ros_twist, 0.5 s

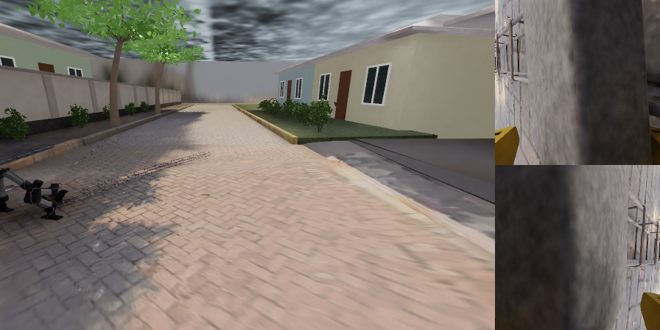R 238 -209 100, 78 29 -56, 60 -8 79, 78. L 259 -39 102, 64 -51 -58, -60 14 -79, 78. Camera -1555 -2605 1122, 93 22 -28, 23 -97 0

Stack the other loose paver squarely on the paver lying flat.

right_twist: {linear: {x: 0.029, y: -0.002, z: 0.046}, angular: {x: 0.03, y: 0.24, z: 0.02}}
right_gripper: {position: 0.060}
left_twist: {linear: {x: 0.036, y: 0.002, z: 0.040}, angular: {x: 0.04, y: 0.26, z: 0.04}}
left_gripper: {position: 0.060}
